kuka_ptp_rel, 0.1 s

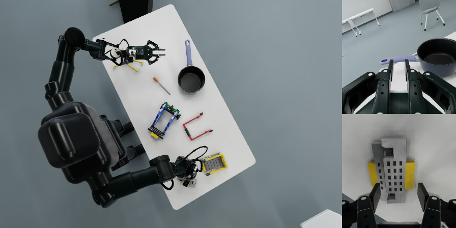R joints 90 -7 -90 60 -131 -23 25, 343 -410 35, -8 -27 -96, 79 57 -23, 59. L joints -61 48 11 -80 -78 -23 -14, 536 291 218, 90 -32 -28, -40 -87 -30, 24. Camera 320 -207 1512, 7 13 -99, 88 -47 0

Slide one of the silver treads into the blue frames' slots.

R: PTP_REL {A1 -0.69, A2 0.07, A3 0.07, A4 -0.60, A5 0.05, A6 0.04, A7 -0.04}
R: GRIP(58.0)
